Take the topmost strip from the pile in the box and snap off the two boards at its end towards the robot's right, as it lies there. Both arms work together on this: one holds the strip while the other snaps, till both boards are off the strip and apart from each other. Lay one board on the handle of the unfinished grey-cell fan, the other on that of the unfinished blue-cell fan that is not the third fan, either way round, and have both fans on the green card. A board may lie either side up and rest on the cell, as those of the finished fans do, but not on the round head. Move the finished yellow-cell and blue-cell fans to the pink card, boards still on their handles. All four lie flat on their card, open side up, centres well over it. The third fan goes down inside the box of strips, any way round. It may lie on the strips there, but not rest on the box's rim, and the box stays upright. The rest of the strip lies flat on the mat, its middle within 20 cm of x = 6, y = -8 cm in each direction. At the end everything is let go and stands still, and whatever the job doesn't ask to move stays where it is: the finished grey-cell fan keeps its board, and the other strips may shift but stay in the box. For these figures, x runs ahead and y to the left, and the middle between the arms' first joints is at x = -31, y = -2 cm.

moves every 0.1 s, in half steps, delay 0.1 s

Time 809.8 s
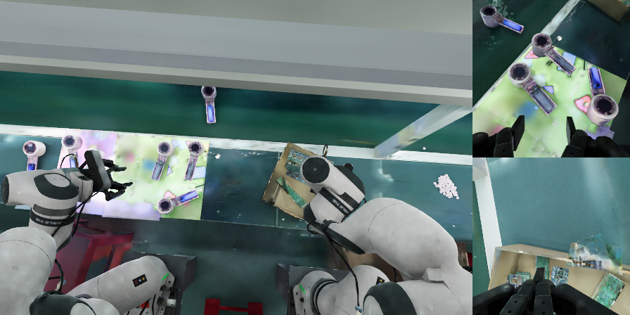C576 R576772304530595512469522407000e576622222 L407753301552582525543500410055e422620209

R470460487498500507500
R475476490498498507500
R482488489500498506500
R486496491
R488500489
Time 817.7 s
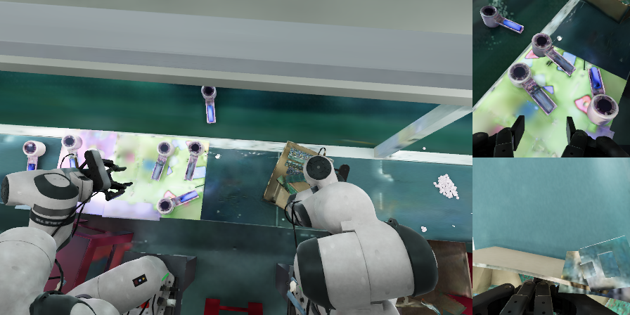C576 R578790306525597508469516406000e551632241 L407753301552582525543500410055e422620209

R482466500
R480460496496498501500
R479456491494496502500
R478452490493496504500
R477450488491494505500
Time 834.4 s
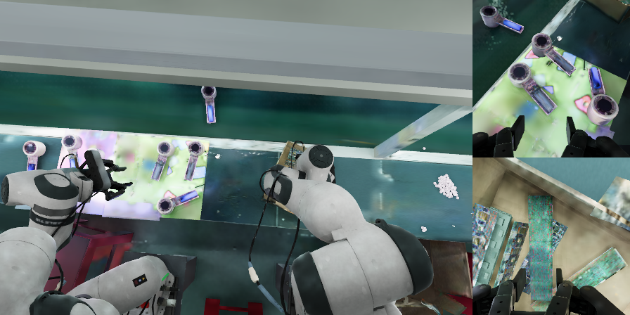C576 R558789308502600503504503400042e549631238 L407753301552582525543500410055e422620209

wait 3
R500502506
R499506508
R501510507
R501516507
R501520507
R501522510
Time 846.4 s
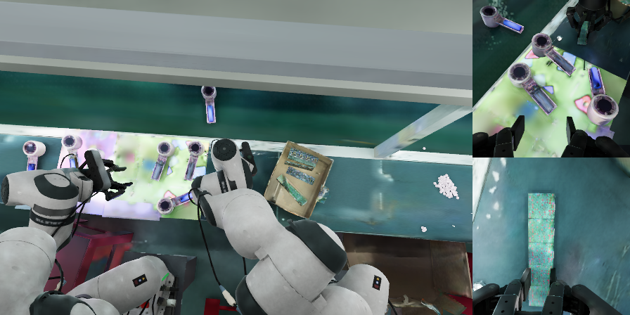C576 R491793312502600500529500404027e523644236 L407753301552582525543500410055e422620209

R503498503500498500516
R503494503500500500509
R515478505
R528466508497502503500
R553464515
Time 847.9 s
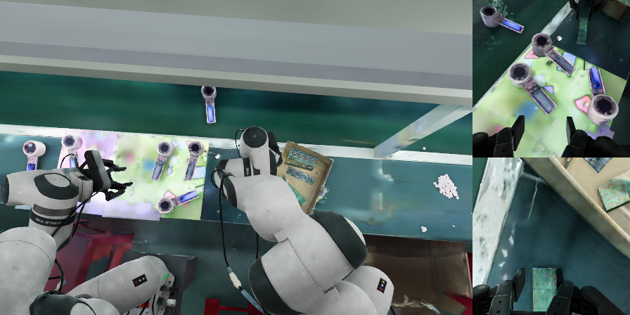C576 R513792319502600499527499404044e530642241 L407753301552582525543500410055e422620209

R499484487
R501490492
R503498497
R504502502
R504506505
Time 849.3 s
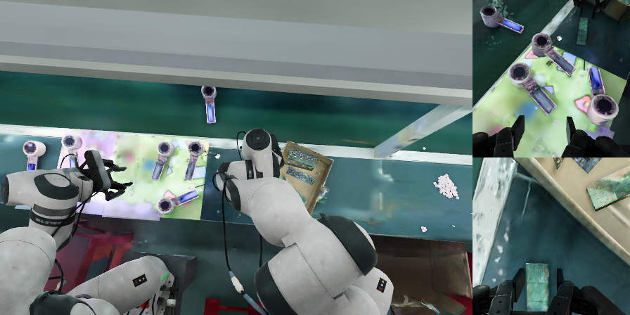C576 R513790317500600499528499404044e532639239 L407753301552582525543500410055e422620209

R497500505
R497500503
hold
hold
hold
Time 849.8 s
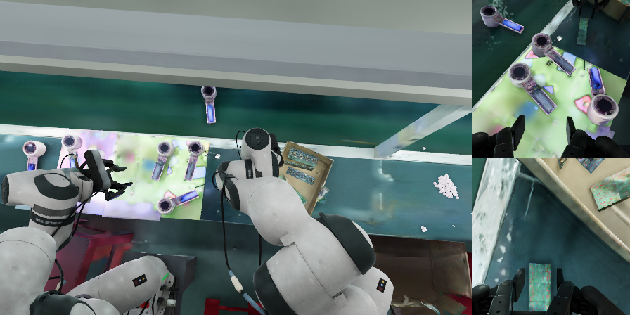C576 R513790318500600500528500404044e532640239 L407753301552582525543500410055e422620209

hold
R498504501
R498510504
R498516504
R500522503
R498522501
R496522501
R495516504
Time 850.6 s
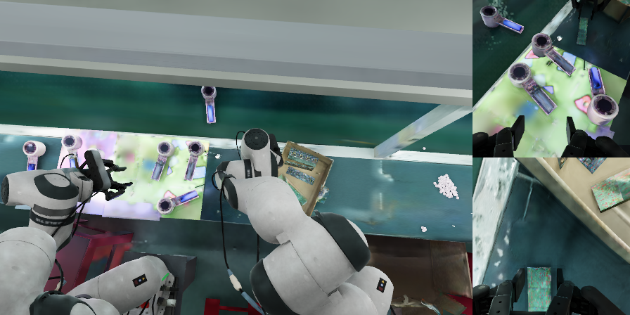C576 R514792318502600499528499404044e530641240 L407753301552582525543500410055e422620209

R495512504
R495506504
R495504504
R495502504501500504492
R495502504501500504492
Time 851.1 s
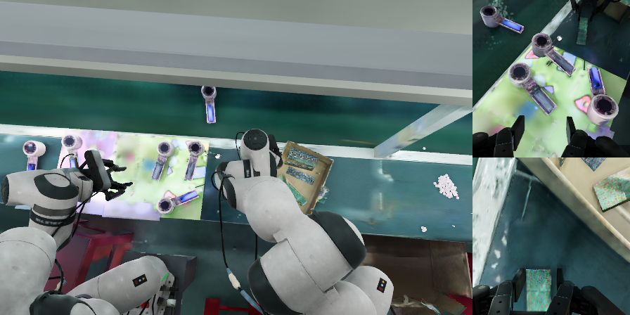C576 R513794318502600499528499404043e530642241 L407753301552582525543500410055e422620209

R498502501500500503494
R499504496
R500504494
R500504494
R500504494
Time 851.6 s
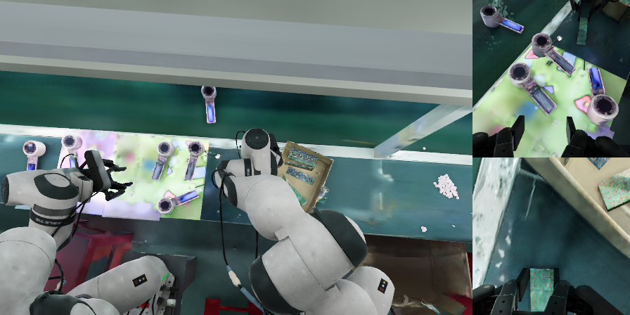C576 R513794319500600499528499404036e530642242 L407753301552582525543500410055e422620209

R500504494
R500504494
R500504494
R500504494500500500494
R500502494500500500494
R502502493
R502498493
R502498493
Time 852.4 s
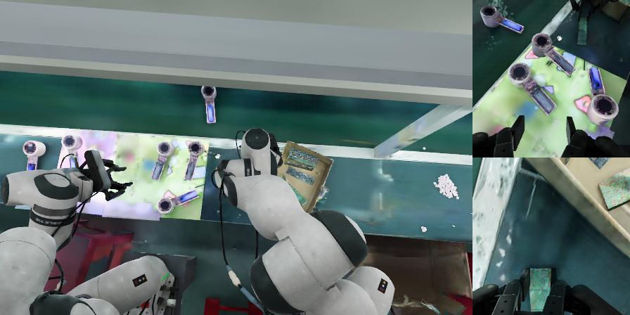C576 R513794319500600500528500404029e530642242 L407753301552582525543500410055e422620209

R502498493
R502498493
R502498493
R502498493
R502498493
R502498493499500498492
R502498493499500498492
R502498493499500498494
R502498493499500498495
R502498493499500498495
R502498493
R503498495
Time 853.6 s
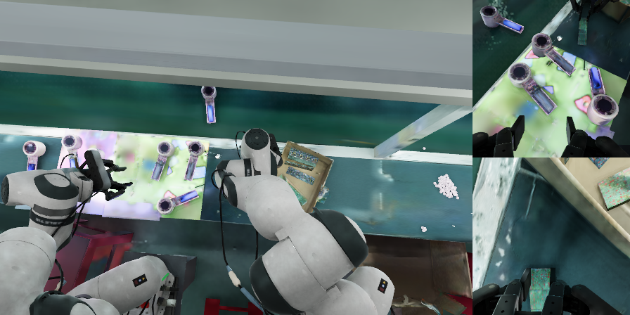C576 R513794319500600500528500404028e530642242 L407753301552582525543500410055e422620209

R503498495
R503498497
R503498497500500500472
hold
hold
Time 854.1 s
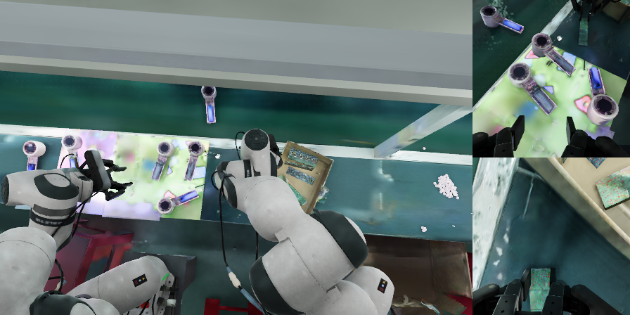C576 R513794318500600499528499404028e530642241 L407753301552582525543500410055e422620209

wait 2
R501498504
R501498504
R501498504
R501498504
R500498503
R498498504
R498486504
R498474504
R496454501
R490436495
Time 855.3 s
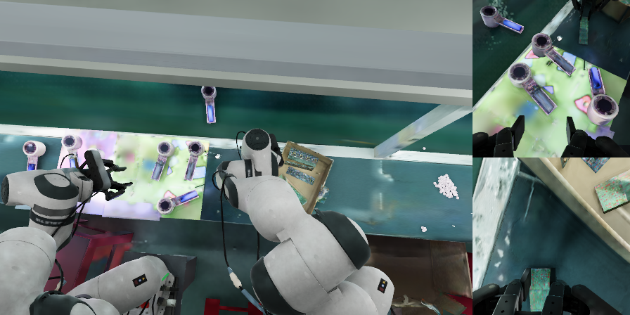C576 R514792319501600500529500404028e531641240 L407753301552582525543500410055e422620209

R483418486
R477406480
R475406477
R476410476
R483438478
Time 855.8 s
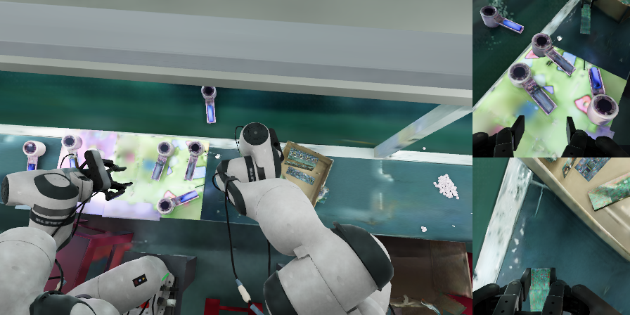C576 R512778319501600501529500404027e537634234 L407753301552582525543500410055e422620209

R490464482
R495486485
R496496490
R496500493
R493500495
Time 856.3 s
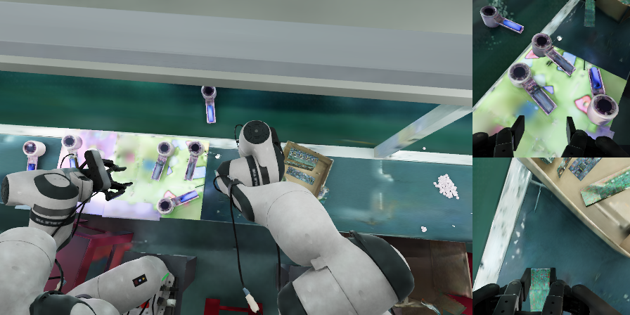C576 R511772317500600500528500404027e541630231 L407753301552582525543500410055e422620209

R495498497
R496498498
hold
hold
hold
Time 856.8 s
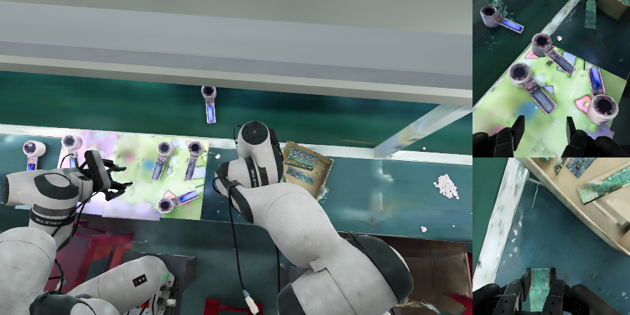C576 R510772316500600500528499404027e541630230 L407753301552582525543500410055e422620209

R498498504
hold
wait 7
R465496499500498497490
R429492498
R385486496502494496490
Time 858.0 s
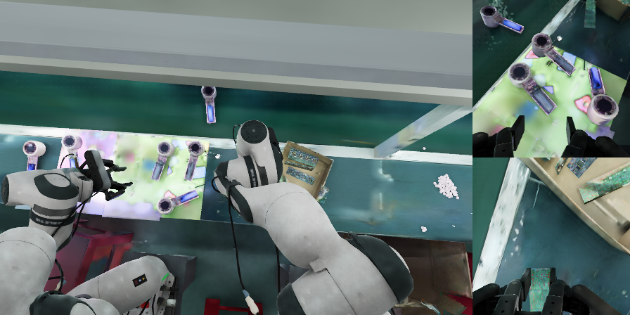C576 R507771316500600499529499404027e540631230 L407753301552582525543500410055e422620209

R357486497502492493490
R346490499503490492490
R342492504503492492490
R343496509505492490490
R346496512504492489490
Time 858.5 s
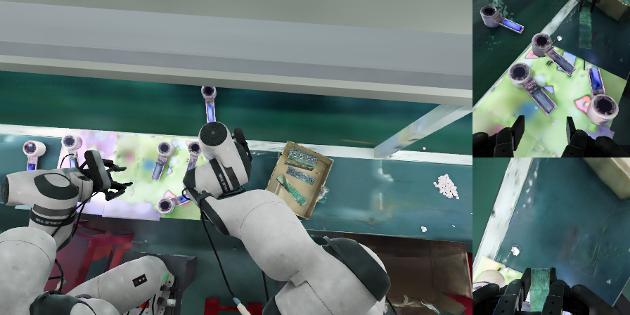C576 R480765313502600500534500406027e532634228 L407753301552582525543500410055e422620209

R345498513504492489490
R342498513505490490490
R339498513505490490490e417578524
R336498512505490490490e419586528
R347500513503492492490
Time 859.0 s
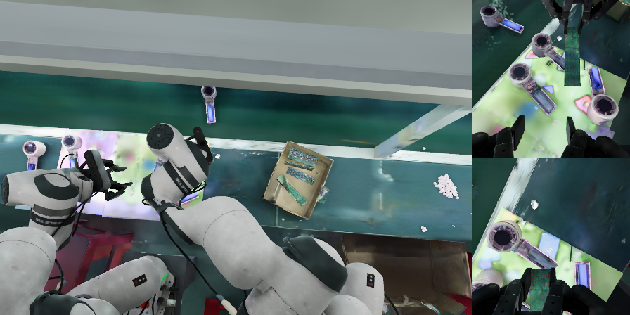C576 R455761312507600503539500408027e521642228 L407753301552582525543500410055e422620209

R356502517503494495490
R401510520502496496490
R439516521
R469520519
R482518516
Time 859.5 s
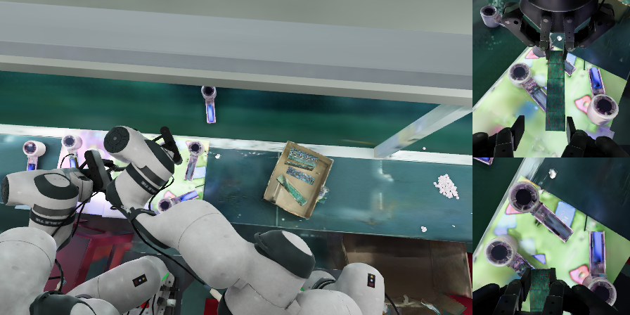C576 R436758312510599505542500409027e512652230 L407753301552582525543500410055e422620209

R485516510
R488512505
R490508501
R493504498
R496500495
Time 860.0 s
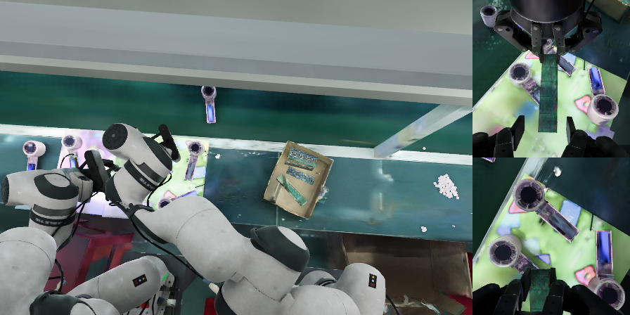C576 R434761314510599505542500409027e511655233 L407753301552582525543500410055e422620209

R499498496
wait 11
R503500497
R503500497
R504500499
R504500499
L512520505
L523540509
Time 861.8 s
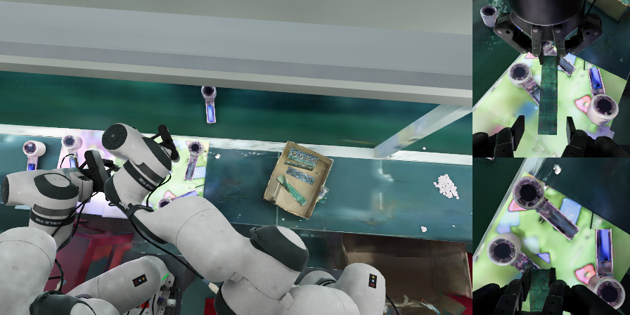C576 R434761314510599504542500409027e510656233 L407753301552582525543500410055e422620209

L536560514500500500494
L541572517497502500494
L538572517497504500495
L531564518
L519546516
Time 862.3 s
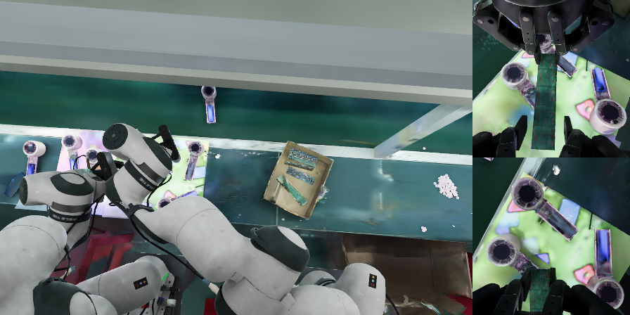C576 R434761314510599504542499409027e511655233 L413761303551582525543501410050e419620215

L509528516
L502514517
L500506518
L502504517
L502506514
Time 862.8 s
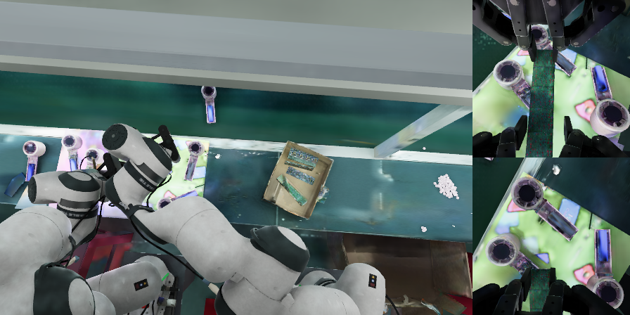C576 R434761314510599504542499409027e511655233 L414765303551582524543500410050e418620220

L502506511502500499460
L501506507500500500460
L498504504500500500460
L498502501500500500463
L498498501500500500471
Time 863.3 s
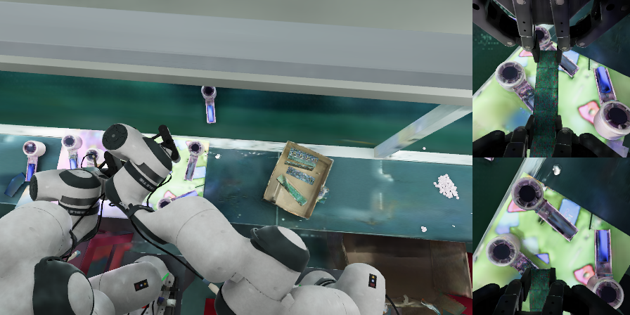C576 R434761314510599504542499409027e511655233 L414766305552582524542500409028e417620222

L499498498500500500471
L499498498500500500471
hold
R497500500500500500514
R497500500500500500511
R497502500500500500511
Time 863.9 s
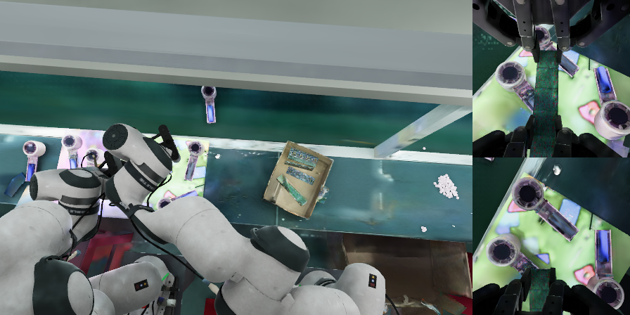C576 R434761314510599504542500409031e511655232 L414766305552582524542500409028e417620223

R498506501
R500508503
R500512503
R500512503
R500512503
R500510503500500500462
R500510503500500500462
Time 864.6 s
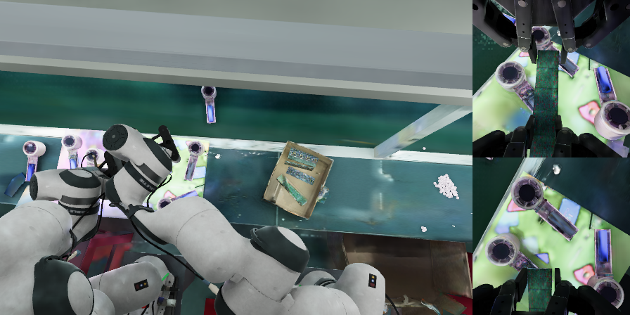C576 R434761314510599504542500409036e511655232 L414766305552582524542500409028e417620223

R500508503500500500466
R501508502500500500473
R501508502500500500473
R501506502500500500473
R501506502
R501506502
R501504502
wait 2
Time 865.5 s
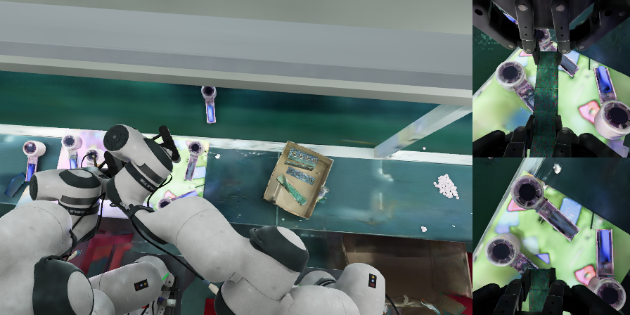C576 R434762314510599504542500409027e510656232 L414766305552582524542500409028e417620223

hold
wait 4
R501498502500500500514
R501500502500500500513
R501500502500500500513
R498498501500500500505
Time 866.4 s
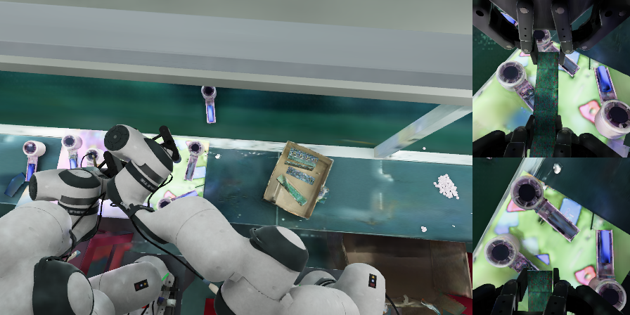C576 R434763314510599504542500409038e510656233 L414765305552582525542501409028e417620222

R495494497 L505502496
R492490494 L505504496
R493490495 L505504496
R495490497 L504502499
R496490498
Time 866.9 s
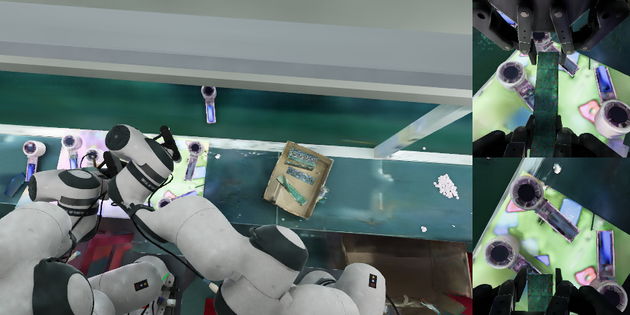C576 R434763314510599504542500409040e510656233 L414765304552582525542501409028e417620222

R499490498
R500494497
R503496497
R503498497
R503500497
